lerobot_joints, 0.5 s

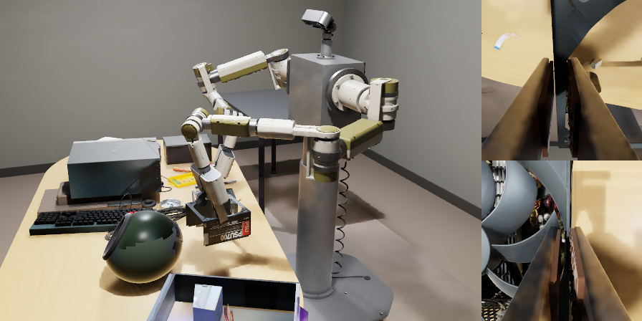R joints -19 76 -98 52 90 95, 410 -104 91, 32 -7 -94, -19 -98 0, 5. L joints 1 58 -68 -102 102 -45, 524 354 202, -30 -3 -95, 12 -99 -1, 8. Camera 944 1677 888, -32 -88 -34, -94 34 0
{"right_j1.pos": -18.9, "right_j2.pos": 76.1, "right_j3.pos": -97.9, "right_j4.pos": 51.9, "right_j5.pos": 90.1, "right_j6.pos": 95.4, "right_grip.pos": 6, "left_j1.pos": 1.1, "left_j2.pos": 58.5, "left_j3.pos": -67.9, "left_j4.pos": -101.6, "left_j5.pos": 102.3, "left_j6.pos": -44.5, "left_grip.pos": 9}

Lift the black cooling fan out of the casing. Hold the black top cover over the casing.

{"right_j1.pos": -8.3, "right_j2.pos": 75.1, "right_j3.pos": -101.2, "right_j4.pos": 62.2, "right_j5.pos": 91.9, "right_j6.pos": 96.6, "right_grip.pos": 0, "left_j1.pos": 1.1, "left_j2.pos": 60.9, "left_j3.pos": -78.2, "left_j4.pos": -106.4, "left_j5.pos": 93.9, "left_j6.pos": -76.3, "left_grip.pos": 0}
